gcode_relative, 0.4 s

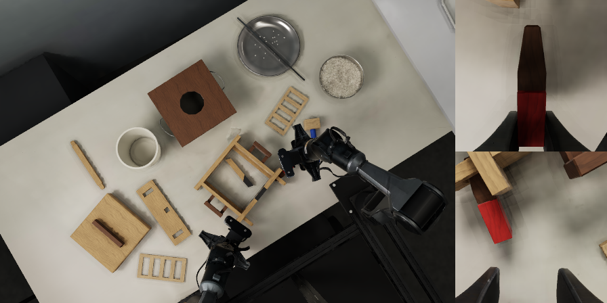R 233 -188 81, 6 13 -99, 98 -20 4, 38. L 115 130 38, -1 -4 -100, -92 -40 3, 15. Camera 247 52 1331, 8 -5 -100, -52 -86 0

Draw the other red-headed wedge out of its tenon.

T1 G91 G1 X-4.0 Y10.9 Z2.0 A-0.5 B1.1 C15.4 S38.4
T2 G91 G1 X-0.2 Y1.0 Z-0.3 A0.2 B0.3 C0.2 S0.4
